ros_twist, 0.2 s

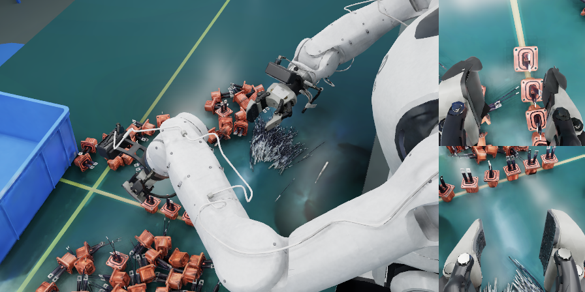R 378 -140 162, 36 89 -27, 93 -37 -1, 54. L 569 116 129, 50 -15 -85, -19 -98 6, 53. Camera 144 727 1001, 25 -65 -72, -93 -36 0

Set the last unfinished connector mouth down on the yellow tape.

right_twist: {linear: {x: 0.000, y: 0.000, z: 0.000}, angular: {x: 0.00, y: 0.00, z: 0.00}}
right_gripper: {position: 0.054}
left_twist: {linear: {x: -0.006, y: 0.016, z: 0.020}, angular: {x: -0.09, y: -0.18, z: -0.01}}
left_gripper: {position: 0.053}
